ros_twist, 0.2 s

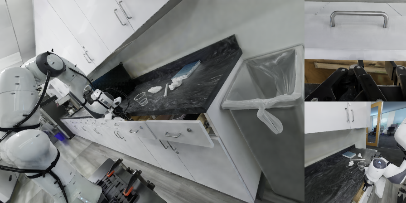R 500 358 -59, 25 0 -97, -5 100 -1, 41. Camera 122 -694 324, 50 81 -31, 62 -58 -53

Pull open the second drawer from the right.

twist: {linear: {x: -0.116, y: -0.006, z: -0.002}, angular: {x: -0.02, y: 0.14, z: 0.02}}
gripper: {position: 0.040}
